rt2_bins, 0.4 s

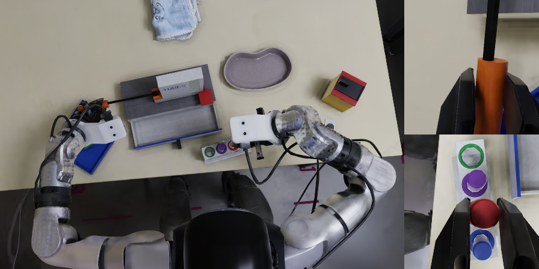R 215 -55 136, -6 64 -76, 100 9 -1, 16. L 331 260 75, 69 -29 -66, -71 -10 -70, 18. Camera 114 31 921, 15 -1 -99, -7 -100 0

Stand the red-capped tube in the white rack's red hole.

0 125 128 127 126 131 131 255 128 128 128 128 128 128 255
